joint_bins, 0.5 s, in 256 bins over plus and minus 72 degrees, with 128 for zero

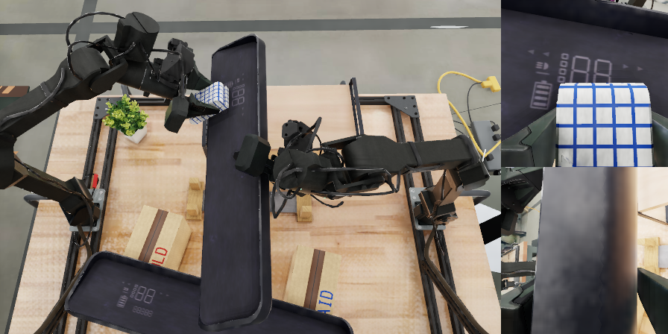R joints 13 105 119 -56 35 97, 0 19 357, 44 71 -54, 3 -62 -79, 54. L joints 34 81 88 -42 33 8, 138 90 359, -6 -88 -47, -98 -3 19, 54. Camera -305 13 1015, 41 0 -91, 0 -100 0

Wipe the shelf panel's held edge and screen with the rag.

128 128 128 128 128 128 126 110 119 121 131 114 121 126
